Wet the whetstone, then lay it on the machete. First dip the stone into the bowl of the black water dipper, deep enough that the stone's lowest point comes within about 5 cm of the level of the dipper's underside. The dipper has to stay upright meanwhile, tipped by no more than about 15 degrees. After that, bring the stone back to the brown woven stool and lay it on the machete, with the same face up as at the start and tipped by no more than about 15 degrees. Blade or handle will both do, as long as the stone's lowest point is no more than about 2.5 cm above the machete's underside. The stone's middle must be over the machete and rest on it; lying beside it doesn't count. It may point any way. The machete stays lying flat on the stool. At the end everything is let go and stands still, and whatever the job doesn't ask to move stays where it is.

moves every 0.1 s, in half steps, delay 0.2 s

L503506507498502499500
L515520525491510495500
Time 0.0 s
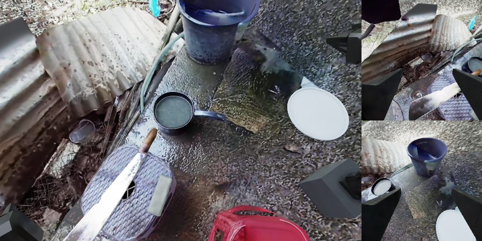C565 R591592350458562566585500553086 L417592250461566564586502551087

L536542549480518490500
L559562570470528487500
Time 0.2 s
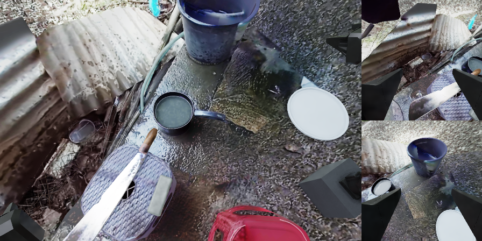C565 R591592350458562566585500553086 L418593251462567564587502550087

L577580581462534486500
L599596584454540487500
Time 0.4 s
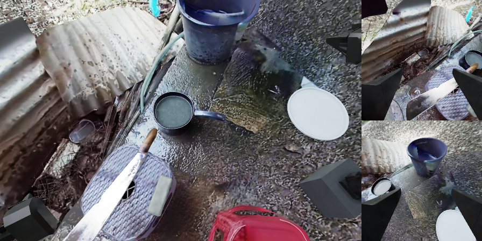C565 R591592350458562566585500553086 L424600258472575559592503540087

L618608579451544489500
L634614568448546490500
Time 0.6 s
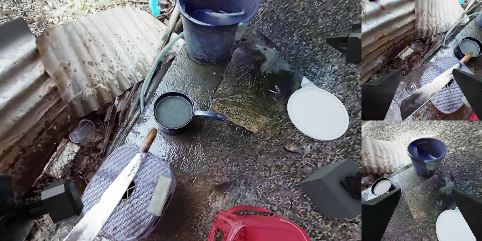C565 R591592350458562566585500553086 L431607264481583553595503530087

L643618550446548493500
L645614530448546497500
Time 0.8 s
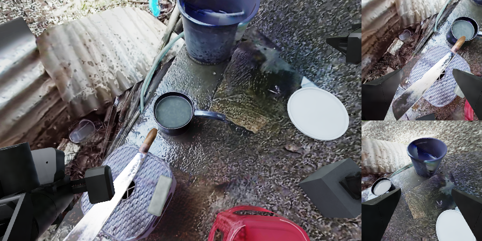C565 R591592350458562566585500553086 L444619272491592539599503514087

L639608513451544501500
L625596497457538502500
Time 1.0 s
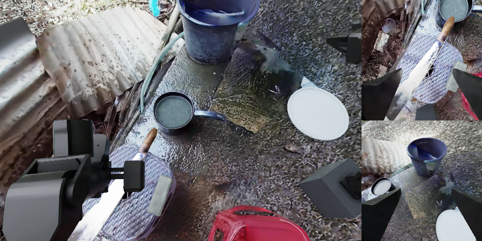C565 R591592350458562566585500553086 L458631276499598522600502497087

L605580488463532504500
L575560487473524502500
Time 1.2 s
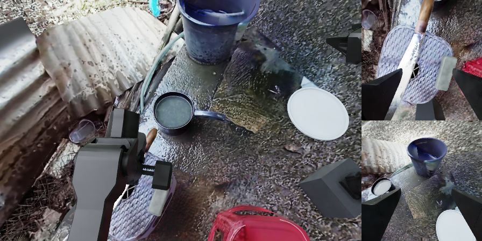C565 R591592350458562566585500553086 L472641276500600505598501482087

L543534491485514502500
L518512497495506501500
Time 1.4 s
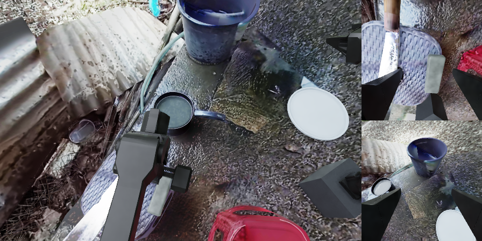C565 R591592350458562566585500553086 L482649274499600493596499472087

L504500500
hold
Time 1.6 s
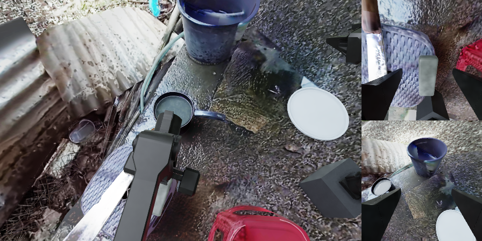C565 R591592350458562566585500553086 L486652273498599488594498467087

hold
hold
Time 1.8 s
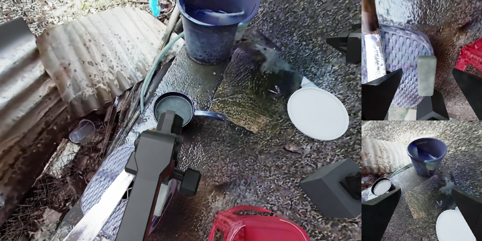C565 R591592350458562566585500553086 L486652273498599488594498467087

L502516501
L501550498
L499560495
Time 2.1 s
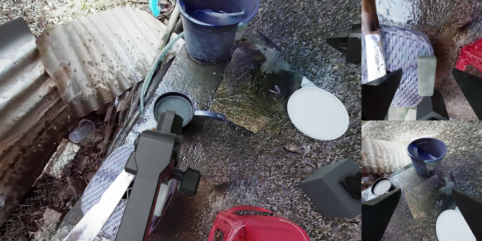C565 R591592350458562566585500553086 L486652273498599488594498467087

L499534497
L500506500
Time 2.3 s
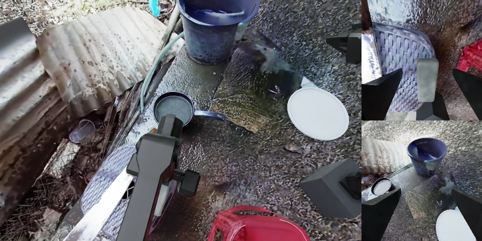C565 R591592350458562566585500553086 L485660273498599488594498467087

hold
hold
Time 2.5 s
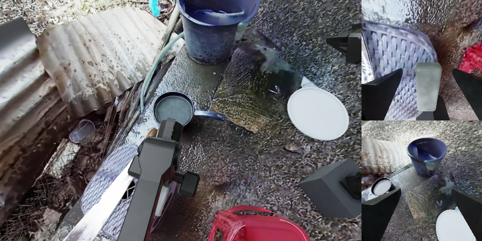C565 R591592350458562566585500553086 L485660273498599488594498467087

hold
hold
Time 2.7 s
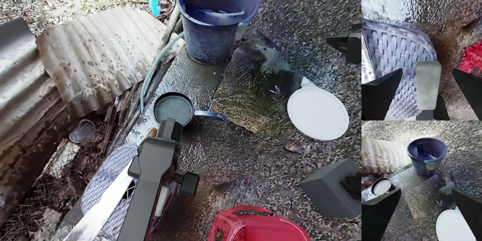C565 R591592350458562566585500553086 L485660273498599488594498467087

L500500500500500500460
L500500500500500500460
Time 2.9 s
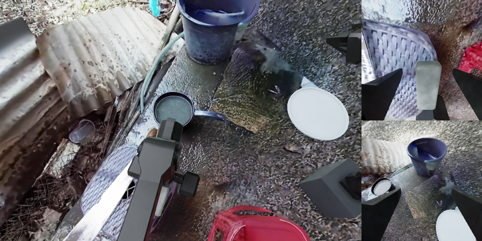C565 R591592350458562566585500553086 L485660273498599488594498467087

L500500500500500500460
L500500500500500500460
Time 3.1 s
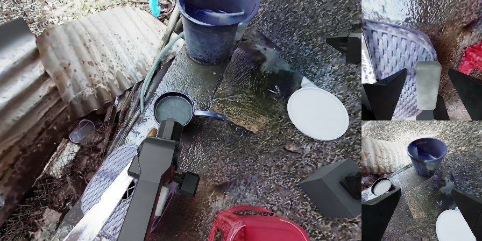C565 R591592350458562566585500553086 L485660273498599488594498467061

L500500500500500500463
L500500500500500500466
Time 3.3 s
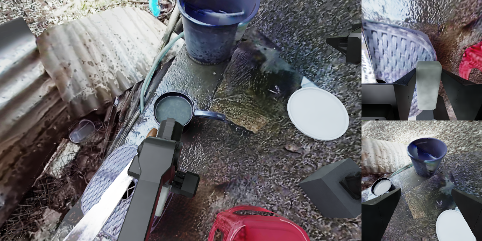C565 R591592350458562566585500553086 L485660273498599488594498467037

L500500500501500498466
L500500500500500500466
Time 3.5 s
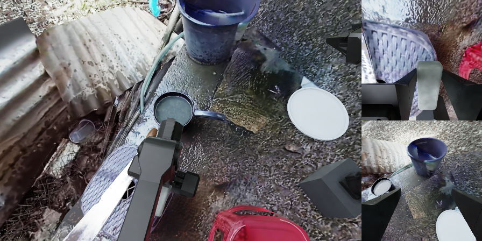C565 R591592350458562566585500553086 L485660273498599488594498467036

L501488503503500499490
L501476505
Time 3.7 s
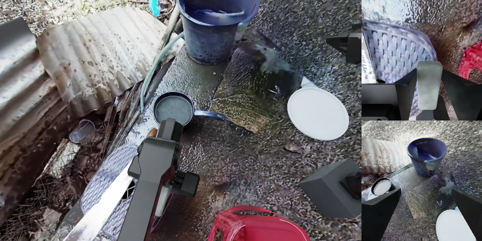C565 R591592350458562566585500553086 L485660273498599489594498467036

L507468511517496499490
L511466516530490497490
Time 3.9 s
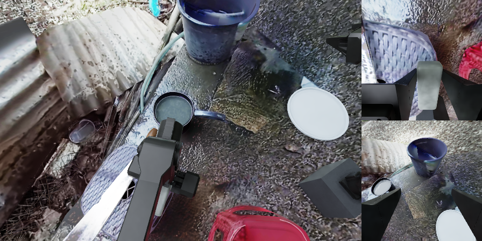C565 R591592350458562566585500553086 L486659273498599489594498467036

L514466523534490497490
L515464525534490497490
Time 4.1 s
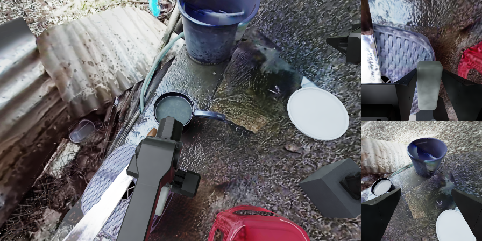C565 R591592350458562566585500553086 L486656274499600495595500469036

L518462532534490497490
L521460536535490495490
